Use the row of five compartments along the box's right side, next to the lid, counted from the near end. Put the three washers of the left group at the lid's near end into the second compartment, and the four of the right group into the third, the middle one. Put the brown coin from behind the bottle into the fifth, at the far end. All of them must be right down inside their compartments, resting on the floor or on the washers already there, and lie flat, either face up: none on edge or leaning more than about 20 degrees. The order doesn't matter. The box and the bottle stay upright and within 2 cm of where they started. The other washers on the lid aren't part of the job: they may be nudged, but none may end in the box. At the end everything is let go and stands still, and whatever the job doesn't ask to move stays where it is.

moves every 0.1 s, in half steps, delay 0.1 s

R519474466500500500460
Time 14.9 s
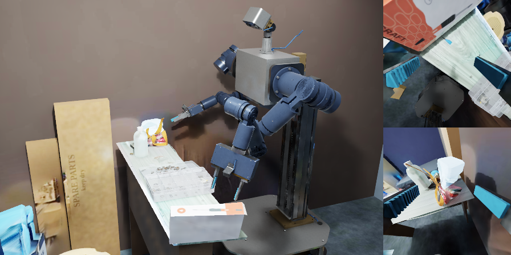C520 R477685781412536469481532593082e616651813 L533686575472595491416480550092e570661627

R535442438502500501460 L502502507
R540434431500502500460 L502502507
R539438433500502500465 L501502504
R539440433502502501481e539428440 L501502504
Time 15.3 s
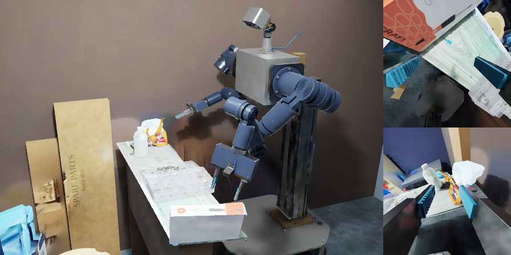C520 R485673766412536468480532592026e622644802 L533686575472595491416480550092e570661627

R539438433502502501494e537412443 L501502504
R522466468
R504494501
R499500508
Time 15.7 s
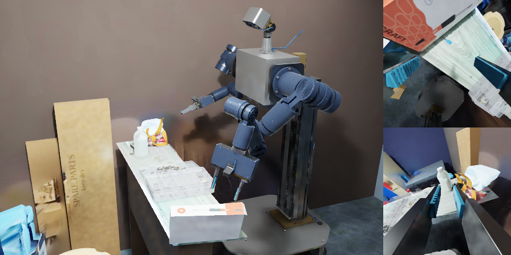C520 R490666756412536469481533592020e627633793 L533686575472595491416480550092e570661627

R499500508
R499500508
R499500508
R499498504
hold
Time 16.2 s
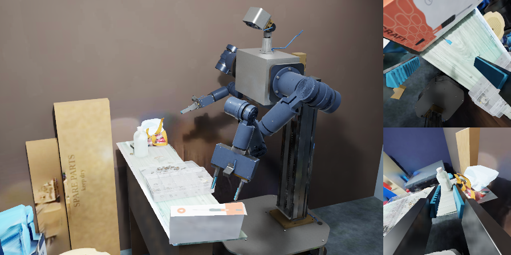C520 R490666757412536469481532593020e627633793 L533686575472595491416480550092e570661627

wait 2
R499504496496500499500e498502499
R500512483489500494500e494514498
R500520466481500489500e487528495
R498528446474500484500e479542493
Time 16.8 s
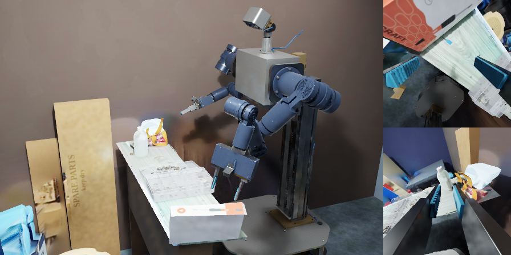C520 R490668754413537467483540590020e625637792 L533686575472595491416480550092e570661627

R499536427468500478500e470554489
R501540409463498474500e460564488
R504540395460496469500e450570484
R508540384462492465500e440574478
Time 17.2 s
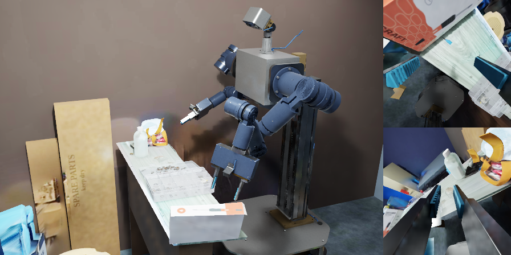C520 R490677735422544455494566575020e617649789 L533686575472595491416480550092e570661627

R514538373463490461500e430574477
R520536369464490457500e420572473
R523532370471490456500e411566470
R529528379478488454500e401560467
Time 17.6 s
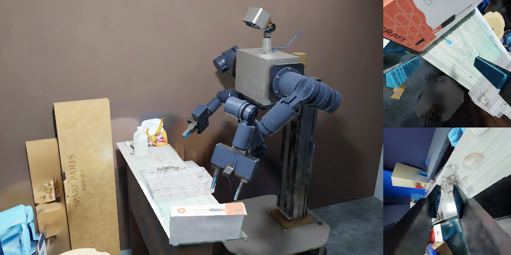C520 R495686707443552437515582555020e600664784 L533686575472595491416480550092e570661627

R533524391487488455500e396552465
R534522406495490456500e392540463
R532522424502490458500e390530462
R527520444510492461500e390520462
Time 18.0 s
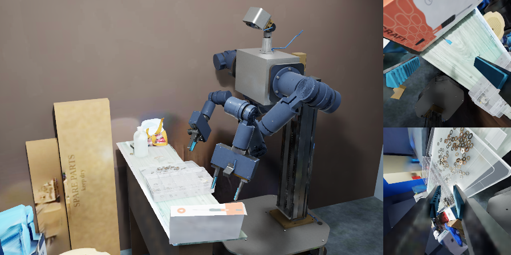C520 R504692685472567431543573553020e575673775 L533686575472595491416480550092e570661627

R520516463515498465500e394508464
R514512479519500471500e400500466
R506510496521502476500e407492469
R498506506523506478500e415486471
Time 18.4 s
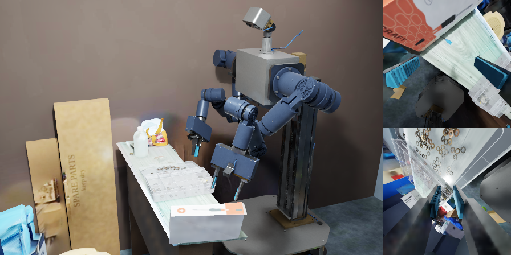C520 R507695681488581442558553562020e554673768 L533686575472595491416480550092e570661627

R493502512523506483500e425482473
R492498516521506489500e438482478
R491496518518508492500e450484484
R493496514512506496500e466486488
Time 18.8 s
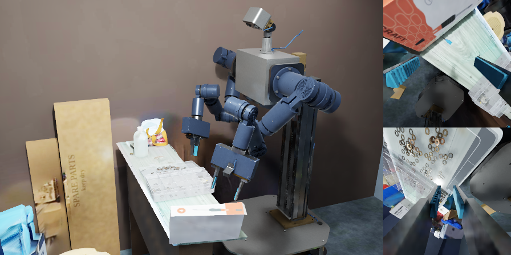C520 R506695684493589455566539565020e543670764 L533686575472595491416480550092e570661627

R495498509507502498500e481492493
R497498503e492496497
hold
hold
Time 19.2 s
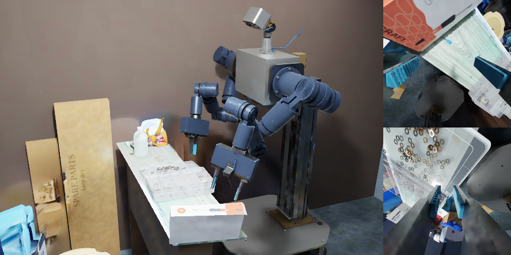C520 R505695686493590458566536566020e539669763 L533686575472595491416480550092e570661627

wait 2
R501502496502496501500e498498499
R505508485505482504500e488492493
R508514473507466509500e477486487
R508518465510456512500e469478480
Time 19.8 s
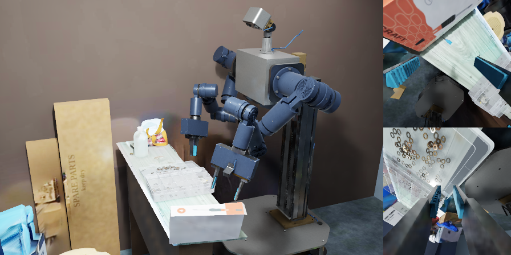C520 R506697683496592460555535575020e536667761 L533686575472595491416480550092e570661627

R509524463514448514500e463470474
R506526466516442514500e457464472
R499528472517440512500e458458470
R492528480517444511500e460456471
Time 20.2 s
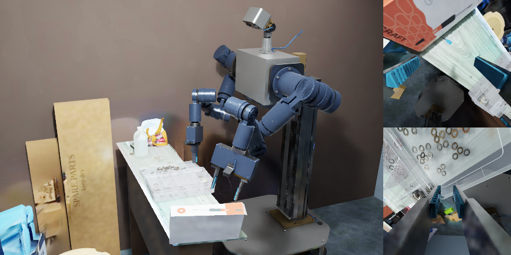C520 R507704676501596471513528595020e528660756 L533686575472595491416480550092e570661627

R487524489516450508500e463456474
R482520496514458507500e468458478
R481516500511466504500e474464482
R483510500508476503500e482472485
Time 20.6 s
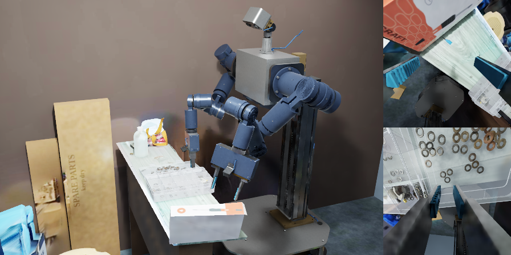C520 R503709675505599484477517596020e521652751 L533686575472595491416480550092e570661627

R489504500504488501500e490484492
Re497494497
hold
hold
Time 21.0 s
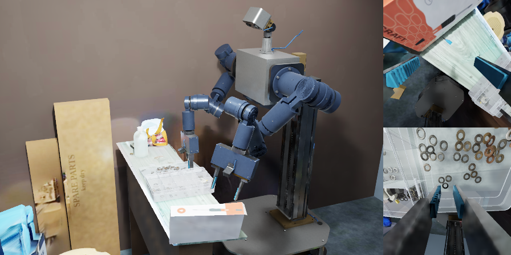C520 R502709675505599485474516595020e520649750 L533686575472595491416480550092e570661627

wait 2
R501500498502498501500
R503500497
R505500498
R503504499e482496508
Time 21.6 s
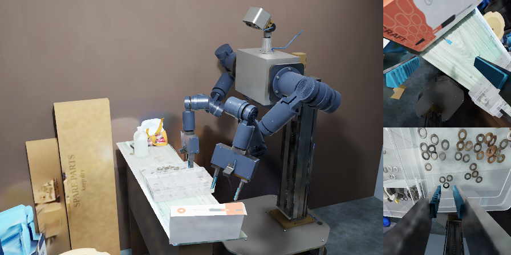C520 R503709674505599486473515595020e519648750 L533686575472595491416480550092e570661627

R500504500e477492511
R497504501
R500504500
R501504498
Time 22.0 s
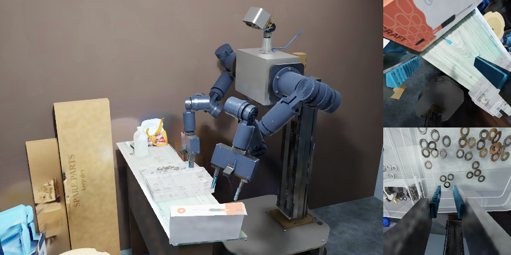C520 R503710674505599486473515595020e517648750 L533686575472595491416480550092e570661627

R500506500
R500506500e482494508
R501504498e480490508
R496504499
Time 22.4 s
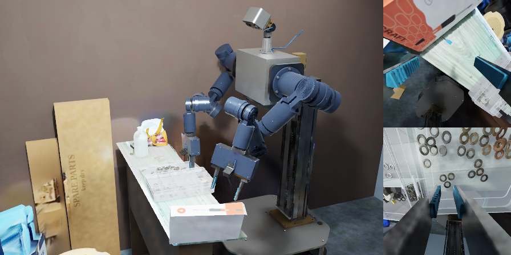C520 R504711674505599486473515595020e516647751 L533686575472595491416480550092e570661627

R500500500
R500500500
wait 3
R499500502
R497500503
R497504501
R497504501
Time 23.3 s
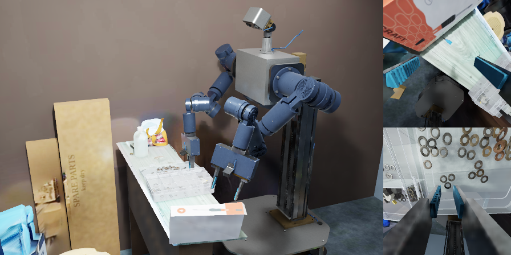C520 R504711674505599486473515595020e515646751 L533686575472595491416480550092e570661627

R499502502500500500487e487494506
R500502500500500500487e485492507
hold
hold
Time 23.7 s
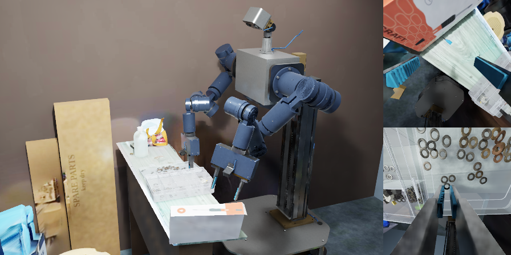C520 R503711674504599486472515595009e513645752 L533686575472595491416480550092e570661627

R497486503
R496474505
R499454504
R500436500
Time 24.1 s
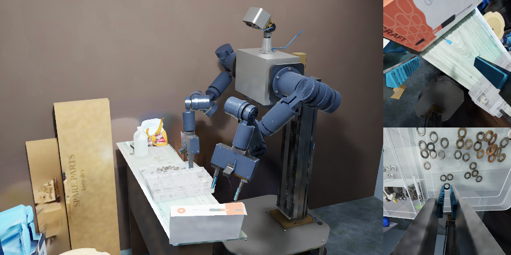C520 R503706675505599486473514595009e512644752 L533686575472595491416480550092e570661627

R500462500
R500490500
hold
hold
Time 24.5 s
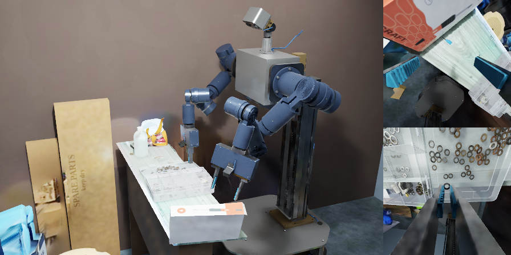C520 R502701675504599486473515595009e510640750 L533686575472595491416480550092e570661627

hold
R500500487499498502500e499492496
R498500459495498509500e497474484
R491498431490498516500e497456473
R481496423488498517500e501446468
R474494431488500517500e502450471
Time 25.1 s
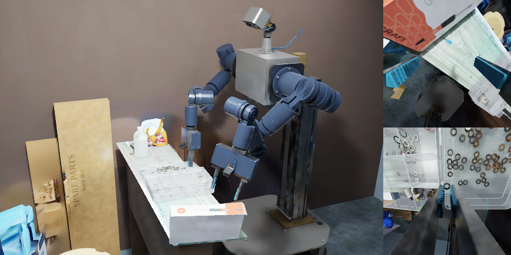C520 R501701662496598480470518594009e510635747 L533686575472595491416480550092e570661627

R478494456491500512500e503466480
R489496483e503486492
R497498497
hold
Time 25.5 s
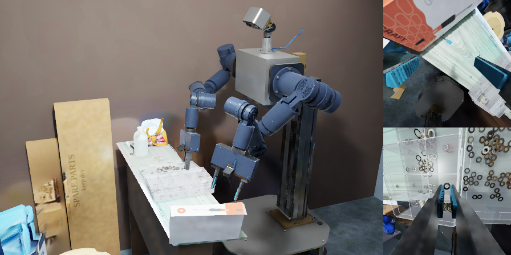C520 R498700657491597476469520593009e512629743 L533686575472595491416480550092e570661627

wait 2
R506506500506502513500
R513512498512502526500
R508518495507500515500
R500524494
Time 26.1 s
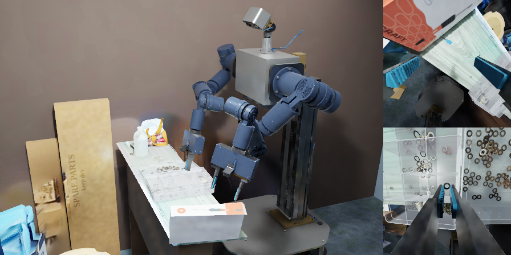C520 R499703656480596481468512594009e516629740 L533686575472595491416480550092e570661627

R495526496
R495526496
R495526496
R496526494
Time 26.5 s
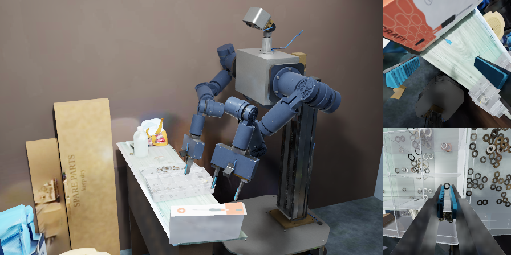C520 R497709655479596481469512594009e519630738 L533686575472595491416480550092e570661627

R496528494e514498490
R496526494
R497514497500500500505
R498502499500500500505
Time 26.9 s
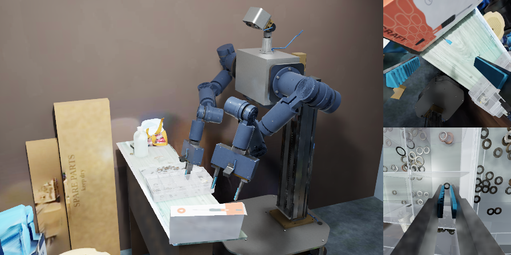C520 R497713654480596481469512594012e521629737 L533686575472595491416480550092e570661627

hold
hold
hold
hold
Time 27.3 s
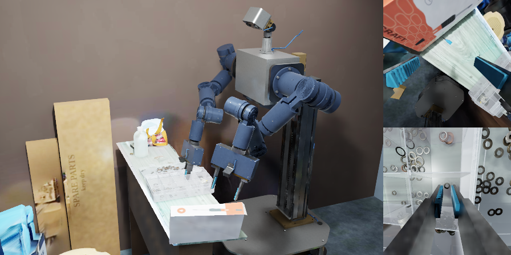C520 R497713654480596481469512594013e520629737 L533686575472595491416480550092e570661627

R502492501
R503486503
R504478506
R504472506
R504468506e486504510
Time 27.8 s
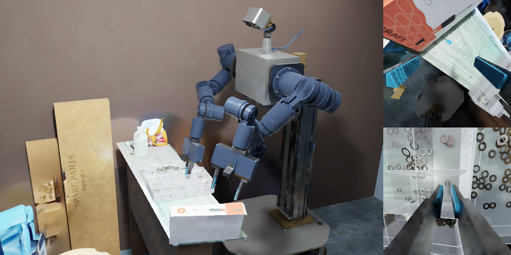C520 R498707655480596481468512594013e517628739 L533686575472595491416480550092e570661627

R506464506e488506509
R508464507
R505462508
R497460531499514496507
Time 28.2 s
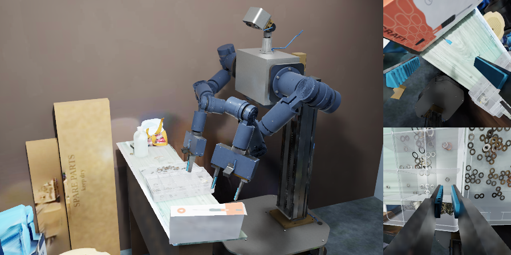C520 R500701657480596481468512594013e514628741 L533686575472595491416480550092e570661627

R490458552500530489507e464518534
R490476533500518494500e484520520
R498498506
R500502500
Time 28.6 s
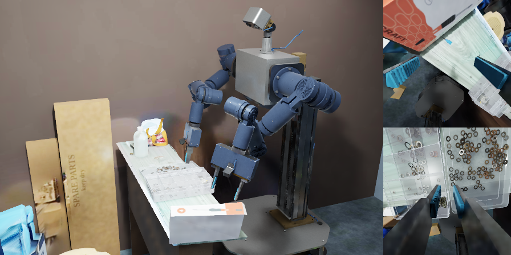C520 R498695663482597483482513597020e509629745 L533686575472595491416480550092e570661627

hold
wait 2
R499494508498514493500
R500488517498530489500
R500492513500518494500
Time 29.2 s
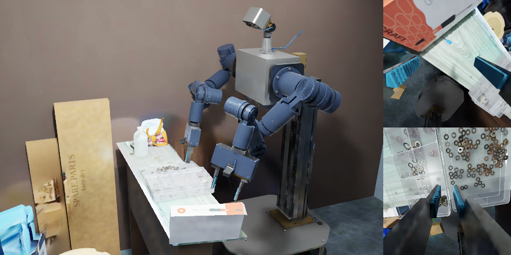C520 R499694665484598484494515599020e509629745 L533686575472595491416480550092e570661627

hold
hold
hold
R500504500499506497500e499502502
R498514506497520490500e498508506
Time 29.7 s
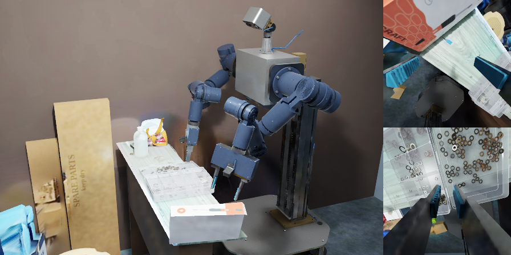C520 R499694665486598484499516599020e508630746 L533686575472595491416480550092e570661627

R498526512497538486500e496516511
R498536518497552480500e495522515
R499542521496558475500e493526521
R498546523498562476500e494528523
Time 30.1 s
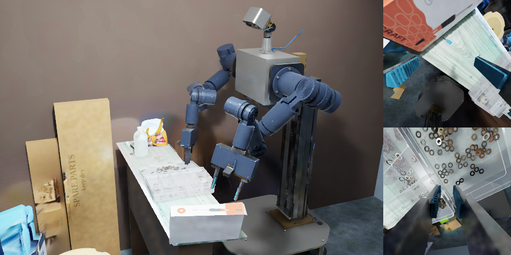C520 R498701668494599485535516592020e508633748 L533686575472595491416480550092e570661627

R500544523500562477500e494528521
R501538522499554478500e494524521
R500530517501542485500e496520518
R500518511501524492500e499512508
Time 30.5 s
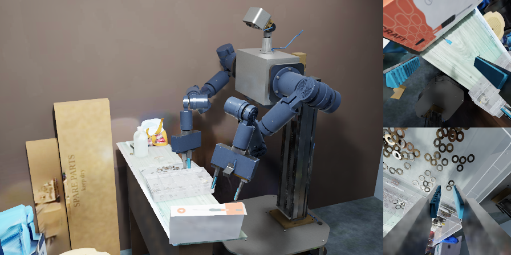C520 R497709673503599486572508569020e507638752 L533686575472595491416480550092e570661627

R501506504499508496500e499506504
hold
hold
hold
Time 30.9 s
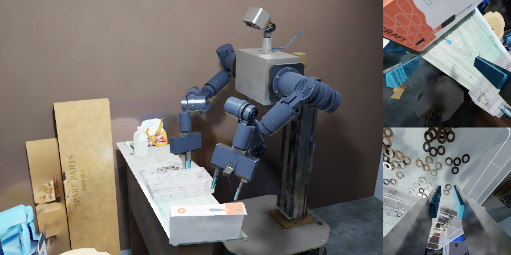C520 R498710674504599485574507567020e506639753 L533686575472595491416480550092e570661627

hold
R500500500500504500500e501500498
R500500500501516498500e501500498
R500502500501530496500e501498498
R503500499502540494500e501498498
R503500499503544492500e501498498
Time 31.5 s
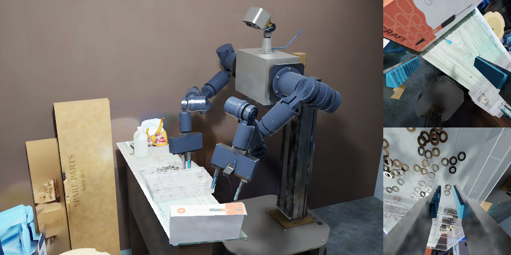C520 R498710674504599485589503545020e507639753 L533686575472595491416480550092e570661627

R503500499503546492500e501500498
R502500501502542494500e500500500
R500500500501532496500e499500502
R500500500501520498500e500500500
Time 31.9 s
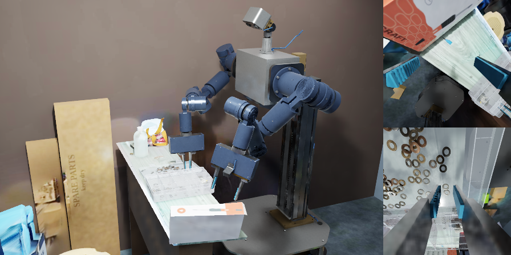C520 R499710674504599485598499519020e507639753 L533686575472595491416480550092e570661627

R500498500501506498500e500500500
hold
hold
hold
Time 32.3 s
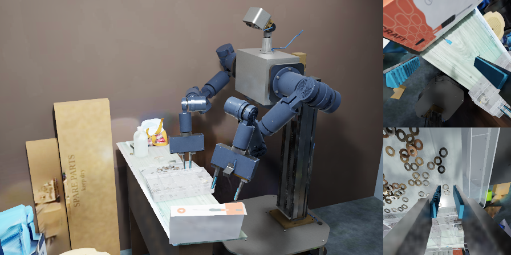C520 R499711674504599486598498517020e507639753 L533686575472595491416480550092e570661627

hold
R501500498
R501502496499502502500
R501502496
hold
R499502497
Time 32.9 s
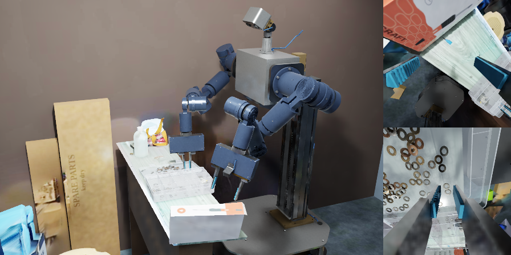C520 R499710673504599485599499516020e507639752 L533686575472595491416480550092e570661627

R499504497
R500504500
R501504498
R501504498
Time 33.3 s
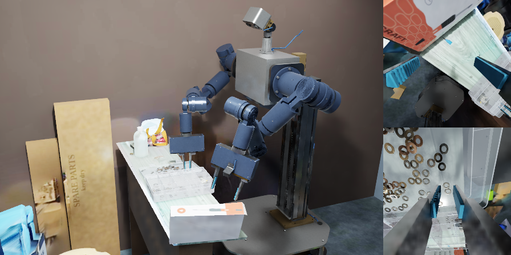C520 R498711673503599485599499516020e507639752 L533686575472595491416480550092e570661627

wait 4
R499502502
R499502504
hold
R502504501
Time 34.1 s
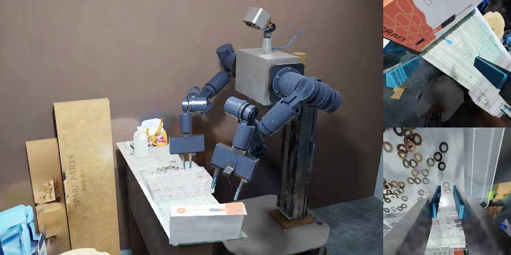C520 R499711673503599485599499516020e507639752 L533686575472595491416480550092e570661627

R500502500500500500487
R500502500500500500487
R501504503
hold
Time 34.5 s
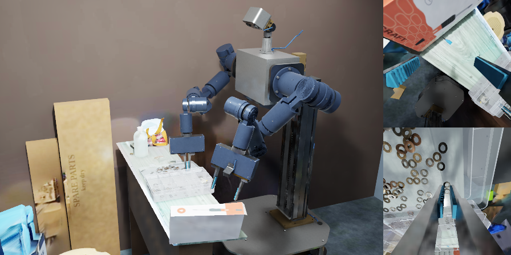C520 R499711673503599485599499516009e507639752 L533686575472595491416480550092e570661627

R500500500
hold
hold
hold
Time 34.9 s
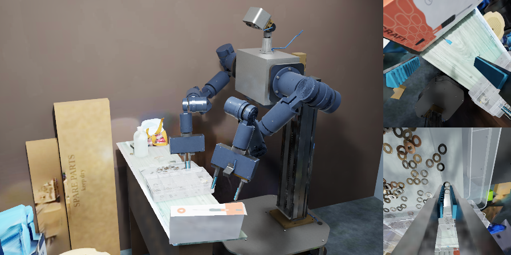C520 R499711673504599485599499517009e507639752 L533686575472595491416480550092e570661627

R499492502
R499484502
R501464479489490500500
R502448458477478500500
R499470474485486499500
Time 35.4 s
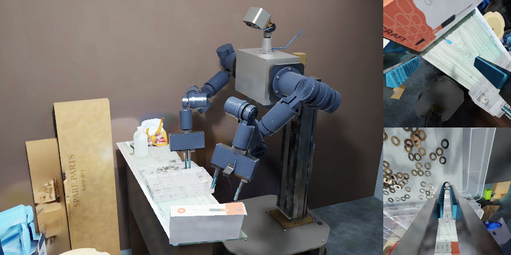C520 R499704669505597477597501525009e506638753 L533686575472595491416480550092e570661627

R498494495
hold
hold
hold
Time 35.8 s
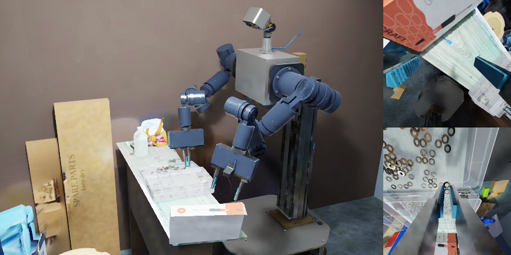C520 R499703668506597476597501526009e505637753 L533686575472595491416480550092e570661627

R501498485498498499500e505496493
R503492456492494499500e513484475
R503486437490492498500e522474463
R502488452492494499500e520476467
R503492480e507490488
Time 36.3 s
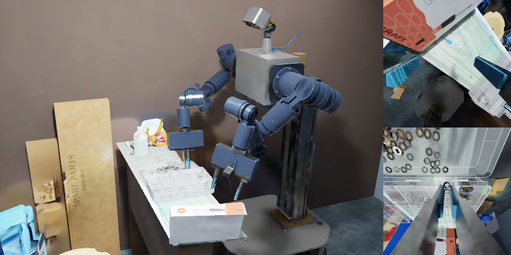C520 R500701658508595471595502531009e507634749 L533686575472595491416480550092e570661627

R501498496
hold
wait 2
R499504497
R497510497498502499500
